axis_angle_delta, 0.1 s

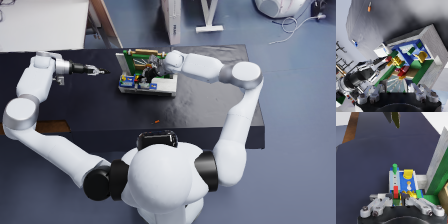R 544 115 149, 12 71 -69, 99 -17 -1, 18. L 567 263 232, 8 -86 -50, 64 43 -64, 34. Camera -28 -21 1167, 34 -2 -94, -9 -100 -1

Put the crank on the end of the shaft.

right position: 0.0 0.0 0.4; rotation: 0.87 -0.22 0.44 0.5; gripper: 1.8
left position: 0.0 0.0 0.0; rotation: 0.02 0.54 0.84 0.1; gripper: 3.4
